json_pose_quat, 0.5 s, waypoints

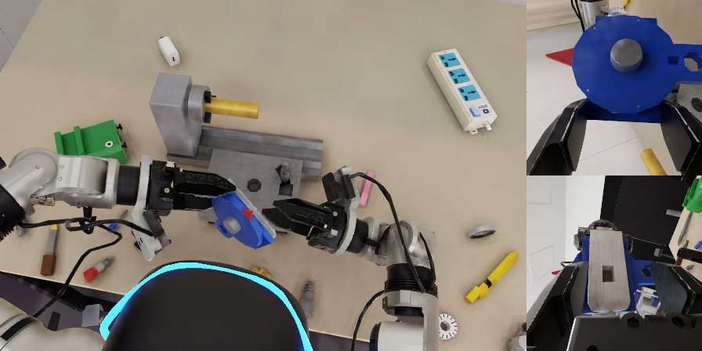R 273 11 162, -7 95 31, 12 32 -94, 55. L 259 82 198, 31 -89 -33, 3 36 -93, 59. Camera 46 -38 710, 44 13 -89, 28 -96 0
{"right": {"position": [0.273, 0.011, 0.162], "rotation": [0.808, -0.584, -0.065, -0.030], "gripper": 0.055}, "left": {"position": [0.259, 0.082, 0.198], "rotation": [0.137, -0.074, 0.812, -0.563], "gripper": 0.059}}

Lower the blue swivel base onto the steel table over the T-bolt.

{"right": {"position": [0.269, 0.015, 0.166], "rotation": [0.820, -0.570, -0.048, -0.008], "gripper": 0.054}, "left": {"position": [0.263, 0.084, 0.198], "rotation": [0.143, -0.081, 0.811, -0.562], "gripper": 0.017}}
